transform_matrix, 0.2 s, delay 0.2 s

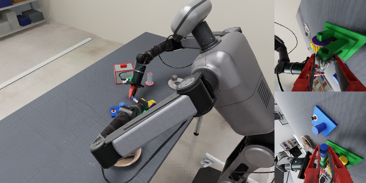R 411 12 94, -7 67 -74, -21 -74 -64, 19. L 305 53 93, 12 -83 -55, 16 56 -81, 42. Camera -140 808 906, 42 -66 -63, -84 -54 0
right matrix: 0.974 -0.214 -0.071 0.411 -0.113 -0.737 0.666 0.012 -0.194 -0.641 -0.742 0.094; gripper: 0.019
left matrix: -0.979 0.163 0.119 0.305 -0.007 0.562 -0.827 0.053 -0.201 -0.811 -0.549 0.093; gripper: 0.042

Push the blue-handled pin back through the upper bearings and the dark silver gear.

right matrix: 0.971 -0.227 -0.077 0.405 -0.117 -0.732 0.672 0.014 -0.209 -0.643 -0.737 0.094; gripper: 0.000
left matrix: -0.979 0.164 0.118 0.306 -0.006 0.561 -0.828 0.053 -0.202 -0.811 -0.549 0.093; gripper: 0.000
